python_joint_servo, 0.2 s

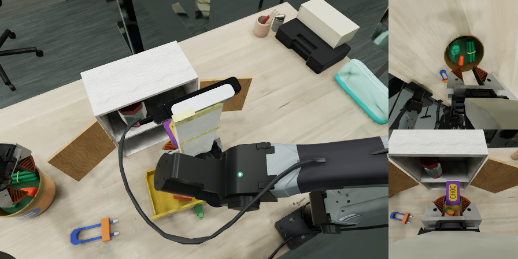R joints 58 82 55 -32 42 48, 283 -29 144, 77 -3 -64, -3 -100 1, 51. L joints 14 115 101 -76 4 -45, 375 329 116, 3 -6 -100, 85 -52 6, 43. Camera 66 58 659, 41 -21 -89, -46 -89 0
right.servo_j([1.012, 1.435, 0.953, -0.553, 0.733, 0.838])
right.gripper.move(0.051)
left.servo_j([0.247, 1.999, 1.768, -1.332, 0.071, -0.780])
left.gripper.move(0.043)

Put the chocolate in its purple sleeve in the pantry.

right.servo_j([1.009, 1.433, 0.949, -0.554, 0.727, 0.834])
right.gripper.move(0.048)
left.servo_j([0.274, 2.028, 1.770, -1.324, 0.014, -0.778])
